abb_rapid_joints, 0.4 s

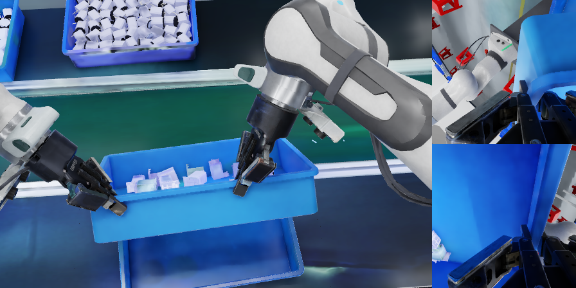R joints -4 -7 24 -119 41 82 -69, 306 -31 377, -61 42 -67, -75 -6 65, 12. L joints -23 -23 24 -138 -36 83 73, 290 180 375, -47 -67 -57, 74 6 -67, 12. Camera 51 31 1081, 44 -4 -90, -8 -100 0
T_ROB_R: MoveAbsJ [-3.5,-6.6,24.1,-118.8,40.9,81.8,-69.3], vmax, fine, tool0;
T_ROB_R: g_MoveTo 12.2;
T_ROB_L: MoveAbsJ [-22.6,-23.2,23.7,-137.6,-36.0,83.2,73.3], vmax, fine, tool0;
T_ROB_L: g_MoveTo 11.7;

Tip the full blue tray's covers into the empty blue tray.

T_ROB_R: MoveAbsJ [-3.6,-6.2,24.3,-118.3,40.7,81.3,-68.7], vmax, fine, tool0;
T_ROB_R: g_MoveTo 0.1;
T_ROB_L: MoveAbsJ [-22.6,-22.8,23.8,-137.5,-35.6,82.8,73.4], vmax, fine, tool0;
T_ROB_L: g_MoveTo 0.0;
